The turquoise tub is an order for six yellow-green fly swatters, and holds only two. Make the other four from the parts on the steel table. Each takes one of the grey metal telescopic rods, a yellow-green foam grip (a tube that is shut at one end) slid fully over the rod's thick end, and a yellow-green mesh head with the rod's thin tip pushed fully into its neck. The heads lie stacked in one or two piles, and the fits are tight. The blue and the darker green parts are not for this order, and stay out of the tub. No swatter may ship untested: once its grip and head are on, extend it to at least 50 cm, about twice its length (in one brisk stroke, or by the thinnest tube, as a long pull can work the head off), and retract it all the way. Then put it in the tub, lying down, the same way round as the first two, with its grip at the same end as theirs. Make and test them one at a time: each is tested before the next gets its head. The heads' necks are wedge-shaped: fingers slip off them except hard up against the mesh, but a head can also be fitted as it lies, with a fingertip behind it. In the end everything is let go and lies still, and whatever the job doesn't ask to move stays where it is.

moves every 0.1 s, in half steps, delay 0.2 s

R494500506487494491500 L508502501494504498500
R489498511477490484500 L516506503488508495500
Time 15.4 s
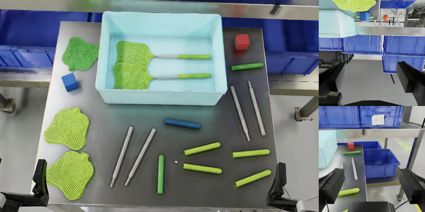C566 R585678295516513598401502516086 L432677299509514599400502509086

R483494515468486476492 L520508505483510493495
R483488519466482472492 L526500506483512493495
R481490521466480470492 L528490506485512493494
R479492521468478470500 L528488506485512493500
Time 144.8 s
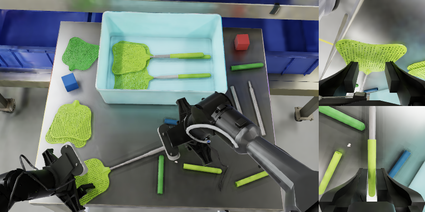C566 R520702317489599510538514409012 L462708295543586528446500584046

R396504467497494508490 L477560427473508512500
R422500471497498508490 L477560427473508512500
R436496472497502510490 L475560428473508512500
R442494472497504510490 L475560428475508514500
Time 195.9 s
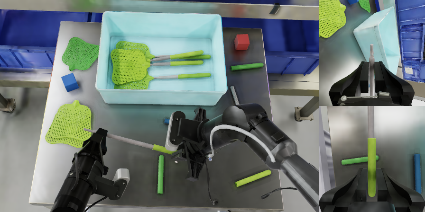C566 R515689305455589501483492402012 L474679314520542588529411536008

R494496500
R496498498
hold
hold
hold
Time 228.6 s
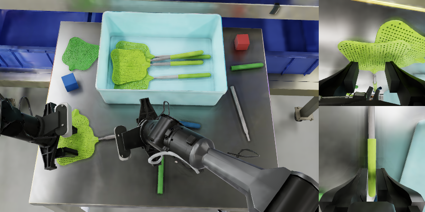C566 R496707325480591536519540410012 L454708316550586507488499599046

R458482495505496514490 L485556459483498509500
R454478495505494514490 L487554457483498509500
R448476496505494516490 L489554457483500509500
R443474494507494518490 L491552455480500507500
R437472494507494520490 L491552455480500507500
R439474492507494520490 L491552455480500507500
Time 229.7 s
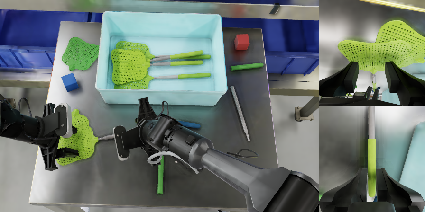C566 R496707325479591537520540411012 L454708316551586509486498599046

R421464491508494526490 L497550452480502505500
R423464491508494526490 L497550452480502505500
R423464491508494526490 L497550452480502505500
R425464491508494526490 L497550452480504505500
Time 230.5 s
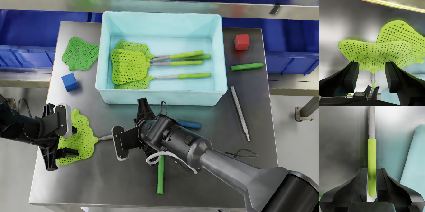C566 R495707325479591536520540411012 L454708316551585510484498599046

R427462493510492523490 L497550452480504507500
R429462493510492523490 L497550452480504507500
R429462493510492523490 L497550452480504505500
R429462495510492523490 L497550452480504505500
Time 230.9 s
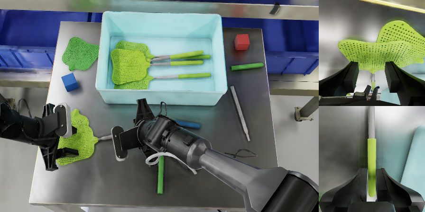C566 R494707324479591536519540410012 L454708316551585510484498599046

R429462495510492523490 L497550452480504507500
R450470495507494516490 L493550454481504509500
R470480496505496508490 L487552457483506511500
R490488499502498502490 L481552459485506513500
R508496499502500496490 L477552459485506515500
R536494494502506496490 L479552461485506515500
R563492488500510496490 L479554459485506515500
R587490484500514496490 L479554459485506513500
R601488485500512494490 L479554461483504513500
R607490487502510494490 L479554459483504513500
R607492489502508494490 L479554461483504513500
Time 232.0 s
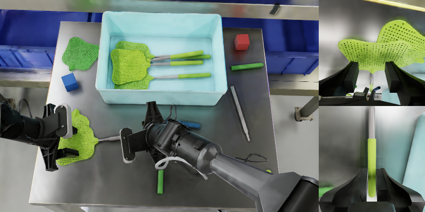C566 R501706322479591537513540409012 L454708316551586510485498599046

R582496492500504494490 L477552461485502513500
R582498492499504492490 L477552461485502513500
R588500490497506492490 L479552461483504513500
R599500487498506494490 L479554459483504513500
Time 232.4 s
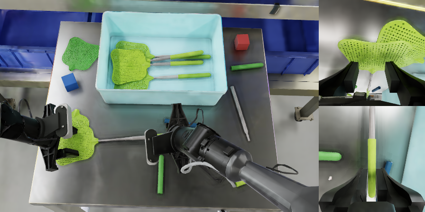C566 R514704320481590539509541409012 L454708316551586510485498599046

R579504489498506494490 L479554459483504513500
R579506489498506494490 L477552461483502513500
R585506486496506494490 L477552461483502513500
R599506485496506494490 L479552461483502513500
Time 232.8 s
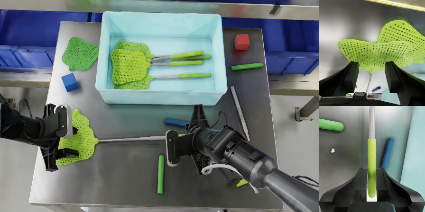C566 R526701319482590540507542409012 L454708316551586510485498599046

R577510487496504494490 L477554461483502513500
R577512485494504494490 L477554461483502513500
R585512482494506494490 L477554461483502513500
R593512482494506494490 L477552461483502513500
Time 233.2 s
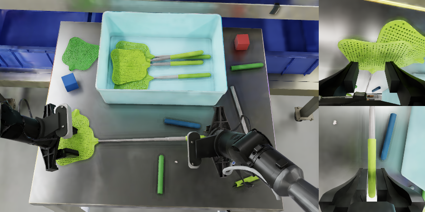C566 R537700318483590541505543410012 L454708316551586510485498599046

R577516483492506495490 L479552461483504513500
R567518483490504495490 L479552461485504513500
R559520482490506495490 L477552461485502513500
R557520480488506497490 L477552461485502513500
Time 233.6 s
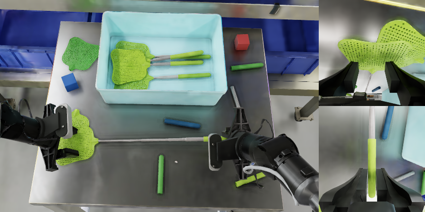C566 R548698317484589543505544411012 L454708316551586510485498599046

R551522481488506497490 L479554461483504513500
R545524481486506497490 L479554459483504513500
R537526481486506497490 L479554459483504513500
R533526480486506497490 L479554461483504513500
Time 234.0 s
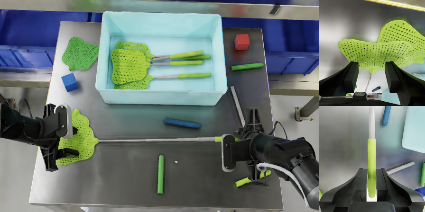C566 R555697316485588544505545411012 L454708316551586510485498599046

R531528480486506497490 L479554461483502513500
R533528482486506497490 L479552461483502513500
R531528482486506499490 L477552461483504513500
R527530482486506499490 L479552461483504513500
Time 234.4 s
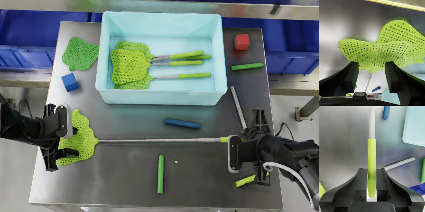C566 R558696315485588544504545411012 L454708316551586510485498599046

R521530483486506499490 L477552461485502513500
R515530485486506499490 L477552463485502513500
R513530485486504499490 L477552461485502513500
R513530485486504499490 L479554459483504513500
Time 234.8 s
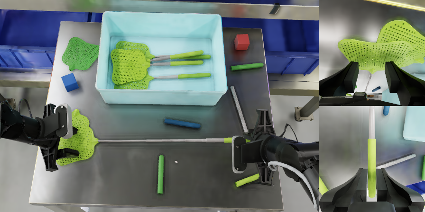C566 R560696315485588545504546411012 L454708316551586510485498599046

R513530485486504497490 L479554459483504513500
R511528487486504497490 L479554459483504513500
R509524487488504499490 L479554461483504513500
R507516491492502497490 L479554461483504513500
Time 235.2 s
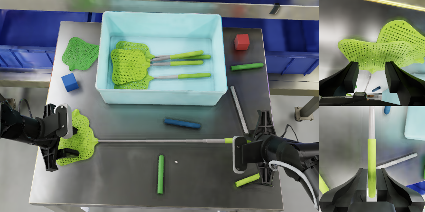C566 R560697315485589543502544410012 L454708316551586510485498599046

R506510494 L479552461483504513500
R504508496 L477552461485502513500
R502504496 L477552461485502513500
R502502498 L477552461483502513500
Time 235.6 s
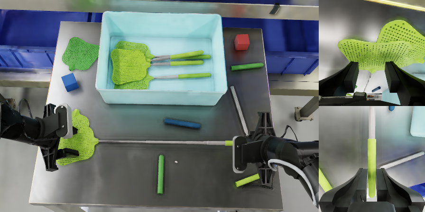C566 R561699314486590540501541409012 L454708316551586510485498599046

R500502498 L479554459483504513500
L479554459483504513500
L477554461483502513500
R472500502 L479554459483504513500
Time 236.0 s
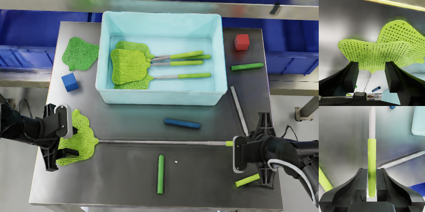C566 R562699314487591540500540408012 L454708316551586510485498599046

R444498504500496498490 L479556457481504511500
R418496510 L479556457481504511500
R399490513502492500490 L479556457483504513500
R395488513502492500490 L479556455481504513500
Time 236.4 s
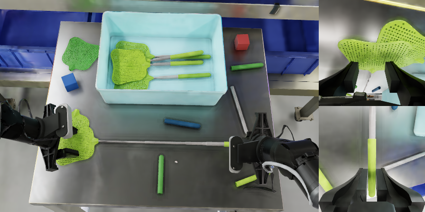C566 R559700314490592539500539408012 L454708316551586510485498599046

R393488513504492500490 L479558455481504511500
R393488511504492500490 L481558453481504511500
R393486511504492502490 L479558453481504511500
R391488511504492502490 L479558453481504511500
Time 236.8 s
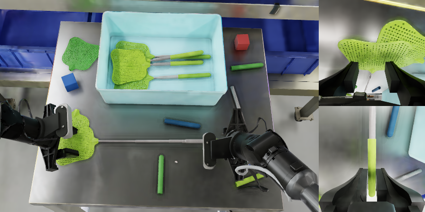C566 R546700316492592539503539408012 L454708316551586510485498599046

R388490510504492504490 L479558453481504511500
R390492509502490506490 L481558453481504511500
R390494507502490506490 L481558453481504511500
R388494508505490508490 L481558453481504511500
